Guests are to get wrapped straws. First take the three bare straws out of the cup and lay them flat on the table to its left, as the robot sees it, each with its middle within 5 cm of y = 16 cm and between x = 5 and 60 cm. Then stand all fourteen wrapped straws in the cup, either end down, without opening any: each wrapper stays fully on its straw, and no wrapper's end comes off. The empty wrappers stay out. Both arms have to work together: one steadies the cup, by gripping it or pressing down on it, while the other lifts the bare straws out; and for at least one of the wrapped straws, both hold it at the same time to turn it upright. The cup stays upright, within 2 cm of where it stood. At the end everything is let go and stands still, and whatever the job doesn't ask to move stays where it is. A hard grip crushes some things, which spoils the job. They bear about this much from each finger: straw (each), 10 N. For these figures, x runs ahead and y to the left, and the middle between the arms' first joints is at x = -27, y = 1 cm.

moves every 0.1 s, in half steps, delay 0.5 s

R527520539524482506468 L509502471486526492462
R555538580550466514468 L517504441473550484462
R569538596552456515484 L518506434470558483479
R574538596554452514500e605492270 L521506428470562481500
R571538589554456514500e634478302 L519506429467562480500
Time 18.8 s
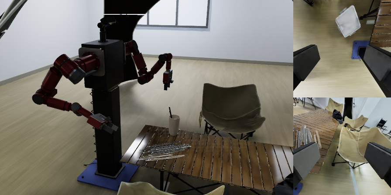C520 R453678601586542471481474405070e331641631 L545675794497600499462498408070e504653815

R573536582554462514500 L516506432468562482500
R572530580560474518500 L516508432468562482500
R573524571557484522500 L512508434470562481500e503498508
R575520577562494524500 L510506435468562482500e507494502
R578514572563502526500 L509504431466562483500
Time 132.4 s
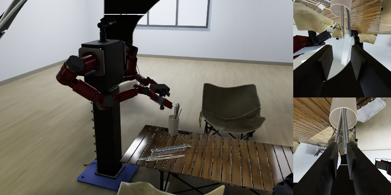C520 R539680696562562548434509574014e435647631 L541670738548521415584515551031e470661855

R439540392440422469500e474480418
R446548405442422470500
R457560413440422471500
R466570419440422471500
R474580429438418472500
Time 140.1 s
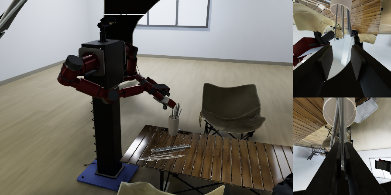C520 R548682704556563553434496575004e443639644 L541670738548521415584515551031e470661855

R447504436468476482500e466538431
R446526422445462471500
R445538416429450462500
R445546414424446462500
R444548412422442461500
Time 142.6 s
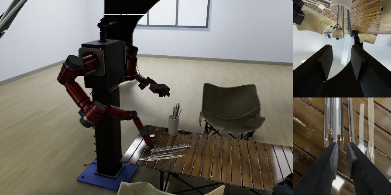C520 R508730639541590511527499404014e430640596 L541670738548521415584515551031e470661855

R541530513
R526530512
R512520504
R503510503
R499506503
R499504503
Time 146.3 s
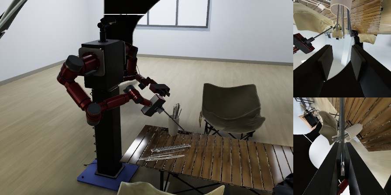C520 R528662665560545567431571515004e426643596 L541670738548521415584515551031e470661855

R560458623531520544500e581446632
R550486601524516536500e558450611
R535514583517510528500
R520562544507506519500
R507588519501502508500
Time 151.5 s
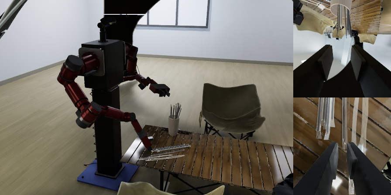C520 R505730632541590513532499405014e426639589 L541670738548521415584515551031e470661855

R547530519
R539530518
R526530512
R513520506
R501510504
R501506502
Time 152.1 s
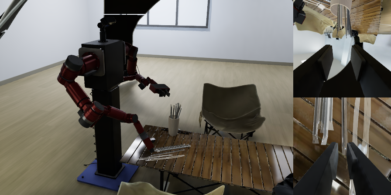C520 R511735634540591513532500405014e429639593 L541670738548521415584515551031e470661855

R501504502e510492503
Re509492501
hold
hold
hold
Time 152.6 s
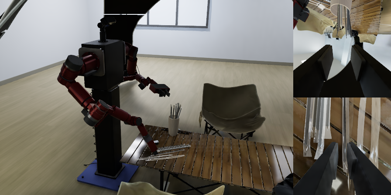C520 R514740635540591513532499405014e434640600 L541670738548521415584515551031e470661855

R499502498
R500502496
R500500496501500502492
R500500496501500502492
hold
hold
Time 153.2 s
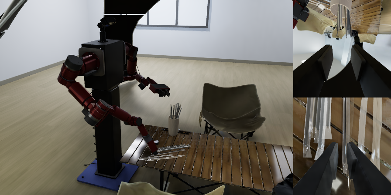C520 R515740636541590513532499405014e435640600 L541670738548521415584515551031e470661855

R500490500
R500482500
R501460497504504500500
R499442498510510503500
R496426495524528508500
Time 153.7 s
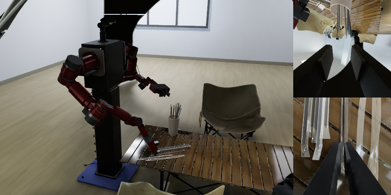C520 R515740635540591513532500405004e435638599 L541670738548521415584515551031e470661855

R492416496539542513500
R495434493531534510500
R499456492519522506500e472510481
R499480496510510503500e479516495
R500498504
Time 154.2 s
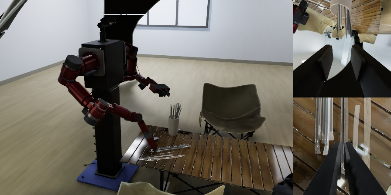C520 R513728635537591518521511403004e433636593 L541670738548521415584515551031e470661855

hold
hold
R506484511510510503500
R512470521517518506500
R526438542533534514500
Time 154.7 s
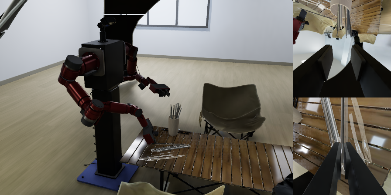C520 R512718634537589527502528404004e429634587 L541670738548521415584515551031e470661855

R537412561547548519500e511508517
R547396570554554519500e509516524
R547392581561558520500
R546390579561560522500
R545388577560560523500
R545390577559558521500e507526538
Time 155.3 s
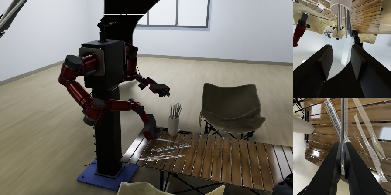C520 R519703644537583541469553421004e431633589 L541670738548521415584515551031e470661855

R546390579559558521500e508534550
R543392582561558522500
R542390580561558522500
R539396584560554523500
R541398587558554525500
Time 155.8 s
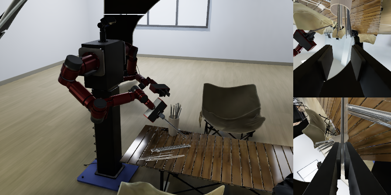C520 R532673664551563558427568491004e434637597 L541670738548521415584515551031e470661855

R540418603554548531500e538504637
R538438620552538536500e542482649
R529478613540526534500
R522512590527516528500
R514560550515508518500
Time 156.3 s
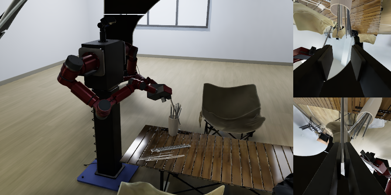C520 R543648681570546554429538560004e438642614 L541670738548521415584515551031e470661855

R505592519503502508500
R502614506498500507500
R502614506496500508500
R501604504498500507500
R500590504498500507500
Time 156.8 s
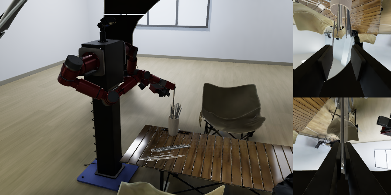C520 R551650704570549553441496581004e444640640 L541670738548521415584515551031e470661855

R501568502
R501548504
R501532502499500503500
R499520503
R501506502
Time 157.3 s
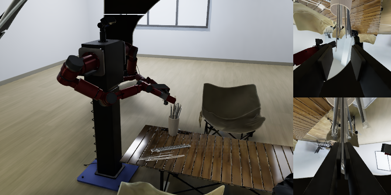C520 R552676705567553551442495581004e441642644 L541670738548521415584515551031e470661855

R501502502
hold
hold
hold
R498498501500498500510
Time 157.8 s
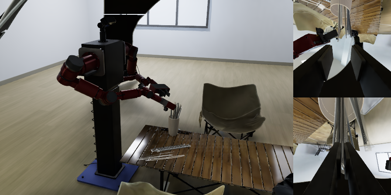C520 R552684705566555551442494581004e441641646 L541670738548521415584515551031e470661855

R497498499500500500510
R480490482
R459484468500498500500
R438490446489482493500
R422490433476468487500
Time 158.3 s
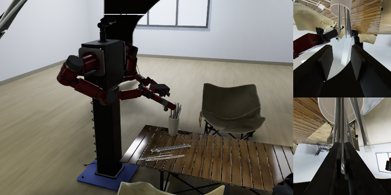C520 R552684706566555551442494581011e439643645 L541670738548521415584515551031e470661855

R413498415458448477500
R403504404442428470500
R411516396437424468500
R423526401436422466500
R440544411437422468500
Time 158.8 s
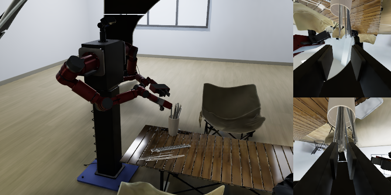C520 R539680696562557554432505573014e434649632 L541670738548521415584515551031e470661855

R453558419437422468500e496476448
R469572428437422468500e501484474
R477586438438420470500
R482590439438420470500
R482590439438422470500
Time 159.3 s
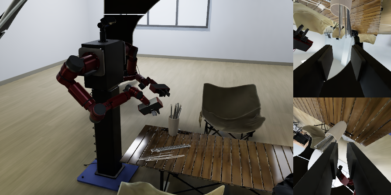C520 R515688671538576552418554482014e429646604 L541670738548521415584515551031e470661855

R480592439438422470500
R480592439438422470500
R481590447448436474500e471524502
R483586459459450481500e471528508
R485556482480474492500
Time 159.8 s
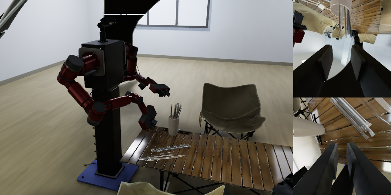C520 R510711654534590527480535409014e428644598 L541670738548521415584515551031e470661855

R492528495496494501500
R497510499
hold
hold
hold
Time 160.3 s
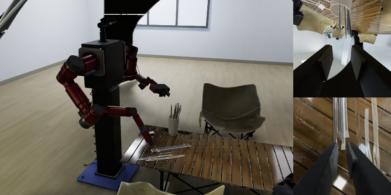C520 R507729644542590511527500404014e425646598 L541670738548521415584515551031e470661855

R508506504
R515510505
R534520511
R549532516
R540532515
R525528510
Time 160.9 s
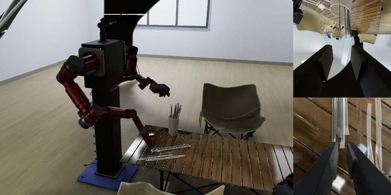C520 R508731644541590512527500404014e427646601 L541670738548521415584515551031e470661855

R511520507
R501510504
R500506500
R500504500
R500502500498500501492
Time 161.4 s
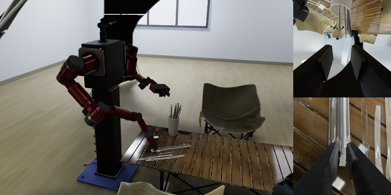C520 R516739647541590512527500404014e432646609 L541670738548521415584515551031e470661855

R498502501498500501492
hold
hold
hold
hold
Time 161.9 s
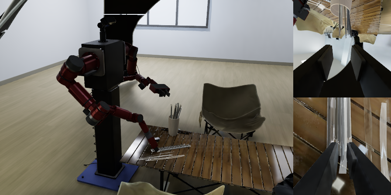C520 R517740647541591511527499404007e433646611 L541670738548521415584515551031e470661855

R500490500
R500482500
R502460499504506500500
R499442498510510503500e501480457
R496426495526526507500e490480444
R493416492540542511500
R494436496532534507500
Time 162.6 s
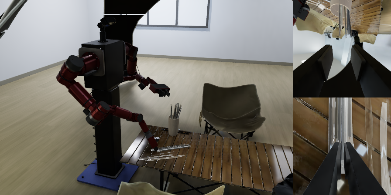C520 R516737647540591511527500404004e432645608 L541670738548521415584515551031e470661855

R496458495521522505500
R497480497510512503500
R501494497
R500500500
hold
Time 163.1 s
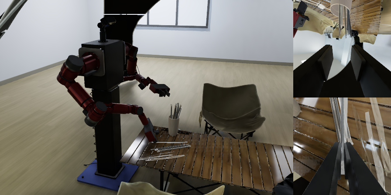C520 R514720647538589524501526403004e430643599 L541670738548521415584515551031e470661855

hold
R506486511510508503500
R512470521518516508500
R527438543534534517500
R540410562549548523500
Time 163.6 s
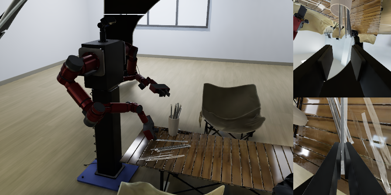C520 R514718647538589525496529404004e430642597 L541670738548521415584515551031e470661855

R546394573558554524500
R547390576561558527500e524500536
R547390576561558527500e520506542
R547390581562558528500
R546390579562556528500
R546388579561556527500
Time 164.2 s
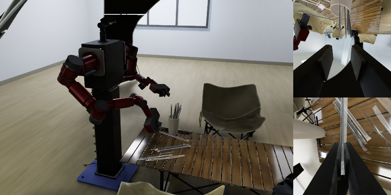C520 R521700660536583544458556429004e434640601 L541670738548521415584515551031e470661855

R544392578562558528500e508518561
R544392578562558528500e504522575
R543390582562556530500
R541394583559554532500
R535428577549546535500
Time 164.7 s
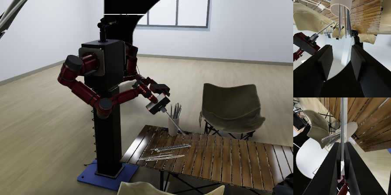C520 R534670680547561564419559504004e439641612 L541670738548521415584515551031e470661855

R526464569540534539500
R513534540520516525500
R502588516502500506500
R499618503498500505500
R498618501498500505500e475522520
